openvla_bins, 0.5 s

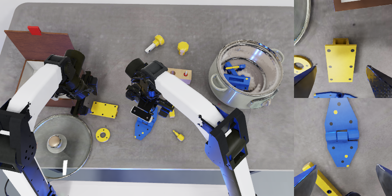R 7 30 860, -4 40 92, -87 -46 17, 81. L -196 17 877, 25 44 86, 19 -90 40, 69. Camera 882, 1 -41 -91

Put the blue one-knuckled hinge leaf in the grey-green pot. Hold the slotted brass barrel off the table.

125 137 137 127 129 125 237 128 128 128 128 128 128 202
